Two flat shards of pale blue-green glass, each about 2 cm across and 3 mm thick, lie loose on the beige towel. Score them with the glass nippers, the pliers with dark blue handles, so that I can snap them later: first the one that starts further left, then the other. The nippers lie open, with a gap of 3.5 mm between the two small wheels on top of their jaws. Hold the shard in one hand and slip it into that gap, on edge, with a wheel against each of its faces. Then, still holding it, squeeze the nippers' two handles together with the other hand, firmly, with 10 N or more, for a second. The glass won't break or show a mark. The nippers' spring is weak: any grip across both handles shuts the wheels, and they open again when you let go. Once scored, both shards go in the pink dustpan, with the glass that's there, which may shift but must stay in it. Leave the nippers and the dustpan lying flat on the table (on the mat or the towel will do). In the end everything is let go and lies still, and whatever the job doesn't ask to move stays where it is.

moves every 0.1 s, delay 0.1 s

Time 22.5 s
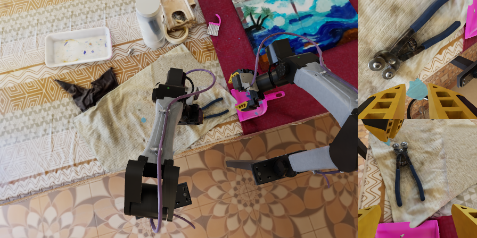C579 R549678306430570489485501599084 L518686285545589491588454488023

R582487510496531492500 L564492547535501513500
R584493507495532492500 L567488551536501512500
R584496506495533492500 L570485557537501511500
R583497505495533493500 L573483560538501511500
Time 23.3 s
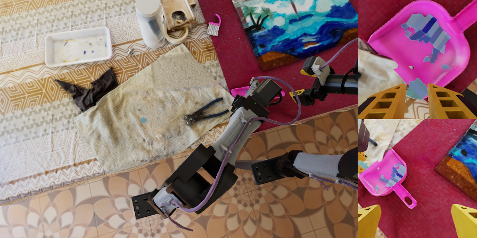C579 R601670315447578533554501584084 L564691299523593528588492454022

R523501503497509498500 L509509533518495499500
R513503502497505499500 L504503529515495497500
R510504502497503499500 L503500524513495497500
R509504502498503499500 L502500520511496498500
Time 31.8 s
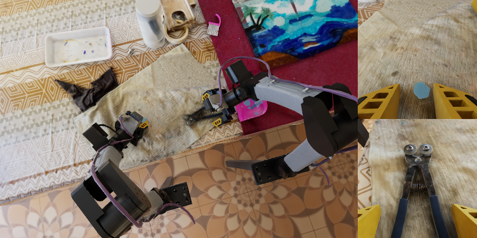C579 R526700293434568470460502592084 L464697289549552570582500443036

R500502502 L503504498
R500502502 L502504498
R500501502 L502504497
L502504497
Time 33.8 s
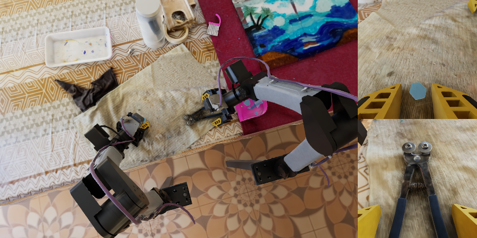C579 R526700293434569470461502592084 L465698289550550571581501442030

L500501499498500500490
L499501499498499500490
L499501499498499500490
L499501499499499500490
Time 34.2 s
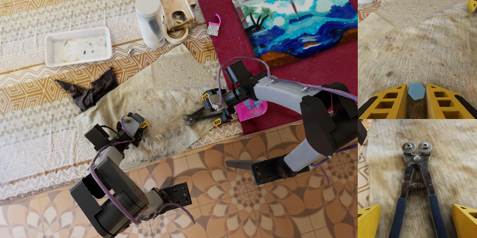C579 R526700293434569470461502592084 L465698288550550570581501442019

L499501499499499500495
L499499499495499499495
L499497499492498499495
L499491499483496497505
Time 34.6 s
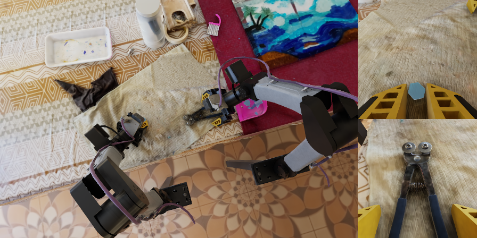C579 R526700293434569470461502592084 L465698288551551570581499442019

L499486498475494496500
L500481497468492494500
L501476497465491492500
L506473498465490491500
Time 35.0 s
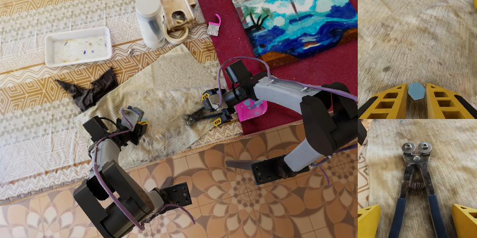C579 R526700293434569470461502592084 L466698287550567555583482447019

L512471500466489491500
L522475502467488490500
L529480503467487490500
L535486503467486489500
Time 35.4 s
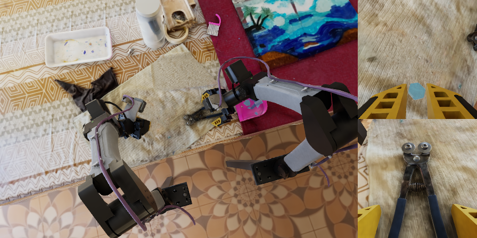C579 R526700293434569470461502592084 L471694285550583523585458468019

L538489505467485489500
L539488507468484489500
L539487510469484490500
L540487510469484490500
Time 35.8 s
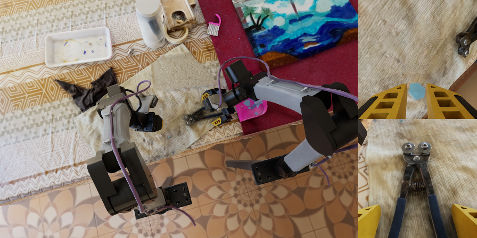C579 R526700293434569470461502592084 L482696282554584496584446492019

L542487510468483490500
L542489511472484490500
L542491513477484490500
L535490516487486490500
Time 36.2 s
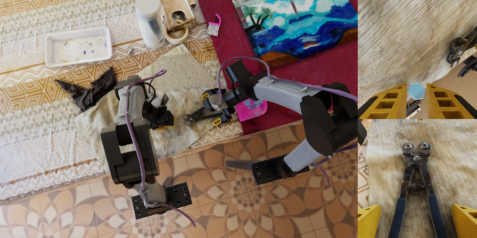C579 R526700293434569470461502592084 L494698280557576468582448521019

L528490520496487491500
L520489522502489491500
L516489524505490491500
L514489524506492491500
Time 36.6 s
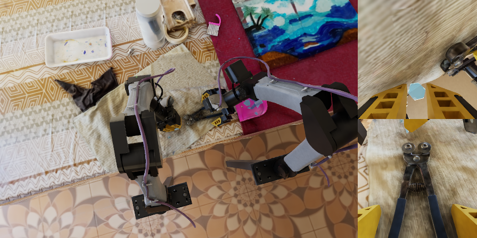C579 R526700293434569470461502592084 L498699279558573464581450529019

L513489524507492491500
L513488523507493491500
L513488523508493491500
L512488523508493491500
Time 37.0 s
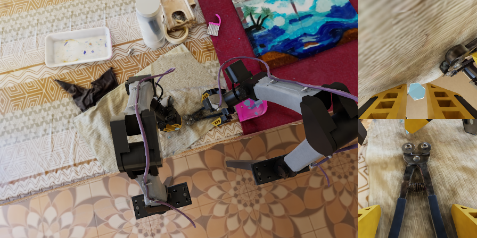C579 R526700293434569470461502592084 L498699280559572464581450531019

L512489520507494492500
L510492516506495493500
L508494512505496494500
L506496509504497496500
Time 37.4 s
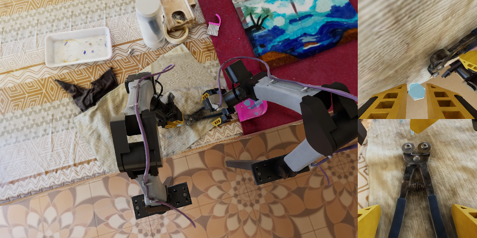C579 R526700293434569470461502592084 L500697283563571468577446533019

L503498507504499497500
L501499505503500499500
L500499503
hold
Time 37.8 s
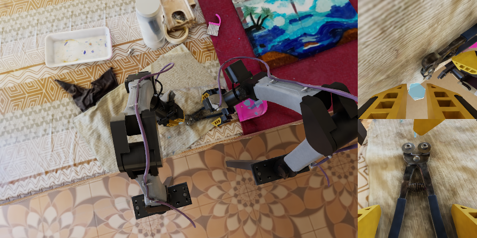C579 R526700293434569470461502592084 L501696285566569471575442533019

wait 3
L503500501
L507501504
L507501504
L504501503
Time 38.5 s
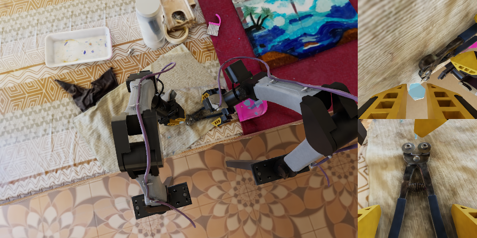C579 R526700293434569470461502592084 L503696286566570471575442531019

hold
hold
L502502501
L504502502
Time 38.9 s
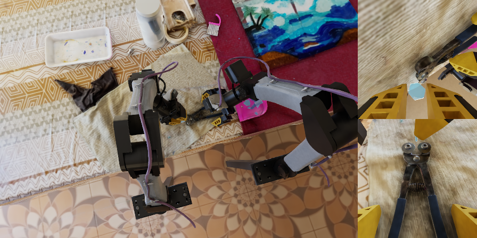C579 R526700293434569470461502592084 L503696286565570472576442530019

L504502502
L503502501
L502502501
L501502500
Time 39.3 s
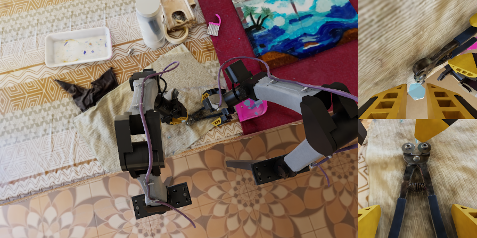C579 R526700293434569470461502592084 L504696286565570472576442531019

L501502500
hold
hold
hold
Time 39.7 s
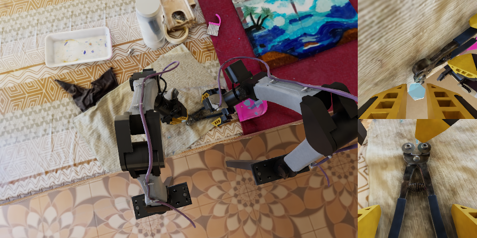C579 R526700293434569470461502592084 L504696287565570472575442531019

hold
hold
L500502499
hold
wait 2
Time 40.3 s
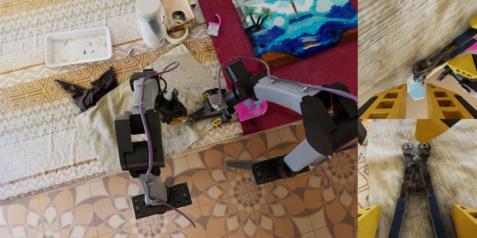C579 R526700293434569470461502592084 L504696287566570472575442532019

hold
L502501501
L504501502
L504501502
L503500502
L501499502
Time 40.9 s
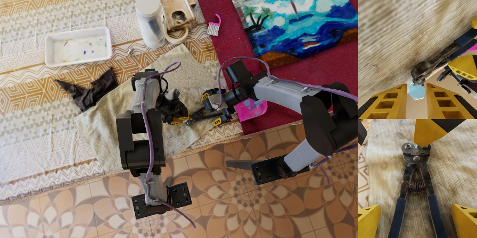C579 R526700293434569470461502592084 L505697287565570471575442532019

hold
L502500502
L505500503
L504500503
L503500502
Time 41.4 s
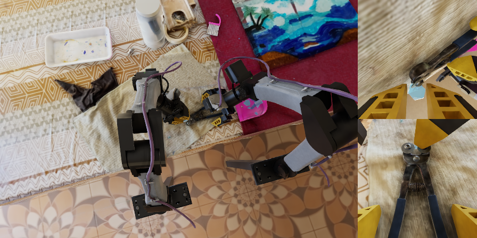C579 R526700293434569470461502592084 L506697287565570471575442532019

hold
hold
hold
R500500500500500500495
R500500500500500500495
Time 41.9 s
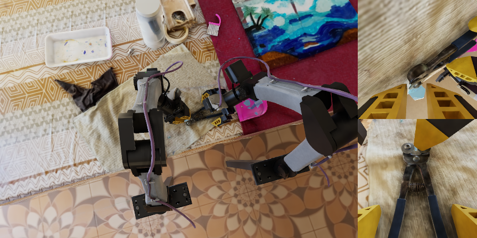C579 R526700293434569470460502592084 L507697287565570471575443532019

R500500500500500500491
R500500500500500500491
R500500500500500500491
R500500500500500500491
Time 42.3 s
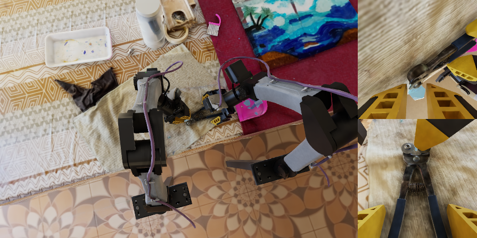C579 R526700293434569470460502592072 L507697287565570471575442532019

R500500500500500500491
R500500500500500500491
R500500500500500500491
R500500500500500500491
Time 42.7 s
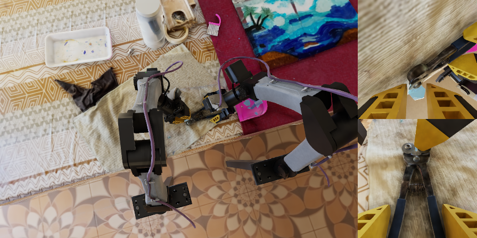C579 R526700293434569470461502592059 L507697287565570472575442532019

R500500500500500500491
R499500500500500500491
R499500500500499501491
R499500501501499501491
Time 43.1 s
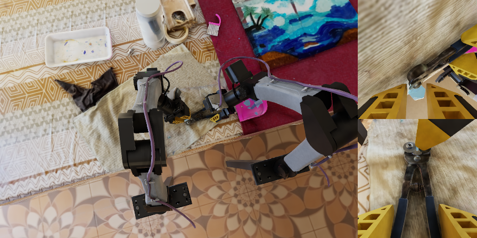C579 R526700293434569470461503592050 L507697287566570472575443532019

R499500501501499501491
R498499500501499501491
R498500500501499501491
R498500500501499501492
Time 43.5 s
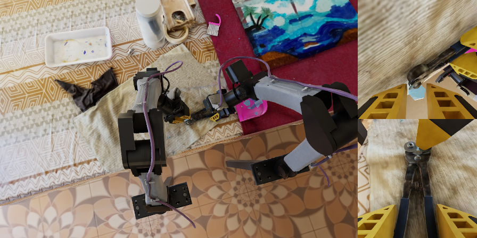C579 R526700293434569470461503592045 L507697288566570472575443532019

R498499500501499501493
R498499500501499501495
R499500500500500501495
R499500500500500501506
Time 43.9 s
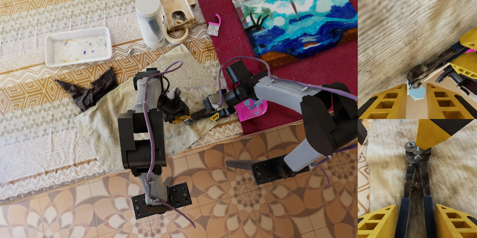C579 R526700293434569470461503592043 L507697288565570472575443532019

hold
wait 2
R499500500500500500540
R499500500500500500540
R500499499499500500525
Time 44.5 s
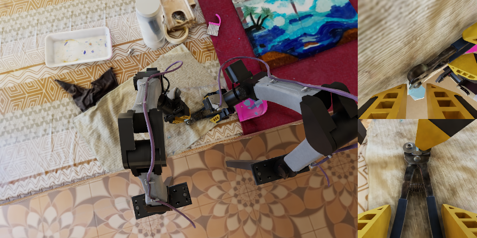C579 R526701293434569470460501592070 L507697288566570472575442532019

R502498499
R502498500
R502499500
R502499500
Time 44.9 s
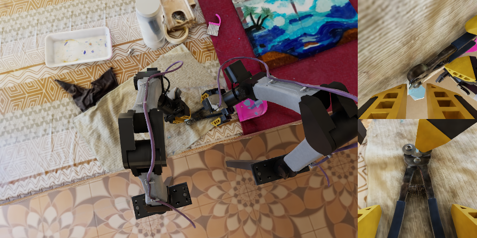C579 R525700293434568470459500591084 L507697288566570472575442531019

hold
R501499499
R501500498
R501500498 L498499499
R501500498 L498498499
R502498499 L496496498
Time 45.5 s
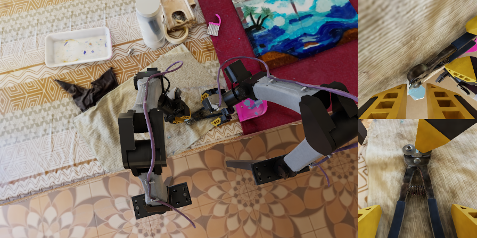C579 R525700293434569470459501591084 L507697288566570472575442531019

R502496500 L494494497
R504490501 L490489496
R505484503 L488485494
R512473507502502500500 L480477492511504506500
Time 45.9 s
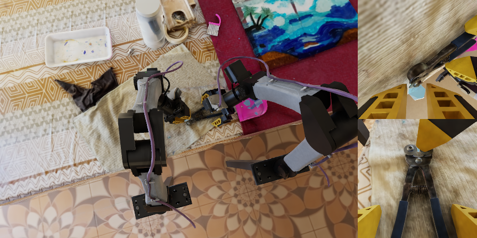C579 R526700292435569468460504591084 L507696287566570471575442531019

R519462510503504501500 L474471491523508512500
R535452517503510500500 L489468497534513518500
R549447521503516498500 L506472507541515522500
R562450522502521496500 L532487523539514521500
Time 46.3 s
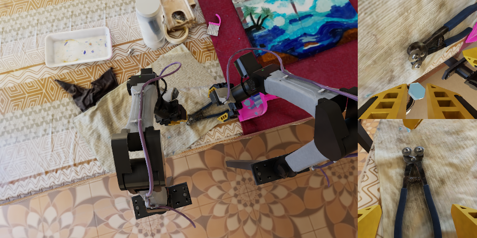C579 R535688299431569476470504595084 L504686285556581484583445511019

R569455520500524495500 L552498533535512520500
R576466515499526493500 L560503544533507518500
R580475512499528491500 L561502550534503516500
R583484507499529490500 L561497554535500514500
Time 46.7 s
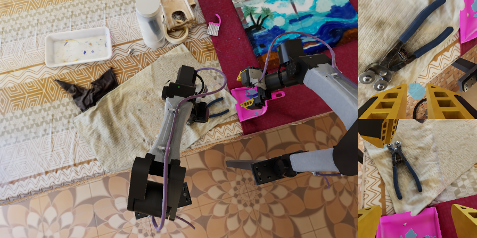C579 R555677308428569495498504600084 L523686288542591494589458481019

R584487506499530489500 L562493559536499513500
R585490505499530489500 L566491565537499512500
R585491506499530489500 L568489566538500511500
R580491506500528489500 L565495563537499510500
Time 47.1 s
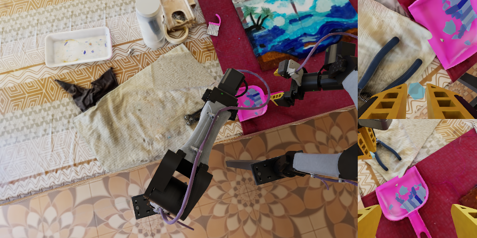C579 R583673313435574519534507594084 L545687296530594513590477462019

R575491506499527489500 L562500561537499509500
R557493503499520490500 L540511551530497505500
R541496501498515492500 L521518542523494502500
R522501499497509495500 L506512534518493499500
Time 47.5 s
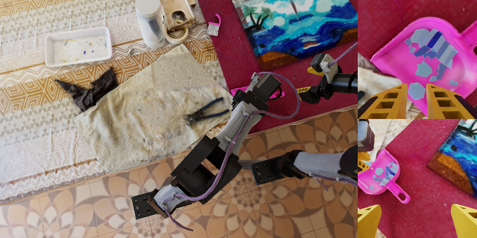C579 R605670317447577536559502581084 L564693305523593531587495452019

R512503498496505496500 L501507530515493498500
R509503498497503496500 L500504524513494498500
R508503498497503496500 L500502522512495498500
R507503498497503496500 L499500520511495498500
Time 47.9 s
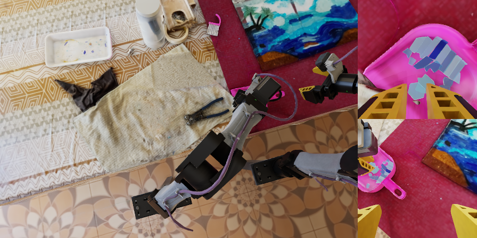C579 R607669317450578538562502579084 L565697308522591536588498452019

R507503498497503496500 L498499519510495498500
R506502498498502497500 L498499517509495498500
R505501499 L498499517509495499500
R503500500 L497499517508495499500
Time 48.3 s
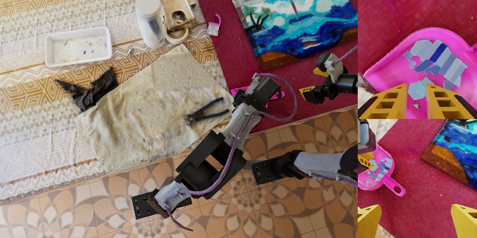C579 R609670316452580537563502577084 L565697309523590537588498452019

L497499517508495499500
L498498515508496499500
L499497513506496498500
L500496511505497498500
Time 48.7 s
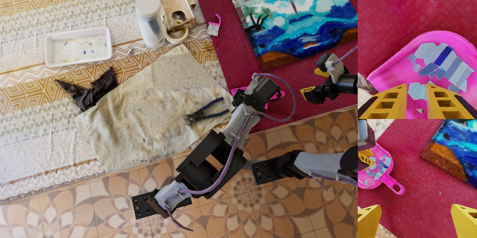C579 R609670316453580536564502577084 L565698310521589541589501454019

L501496508503498498500
L501497505
L502498502
L502499500
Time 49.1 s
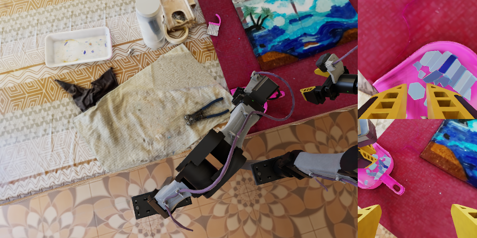C579 R609670316453580536564502577084 L565697313521587545590501456019

hold
hold
hold
L501499499500500500521
L501499499500500500521
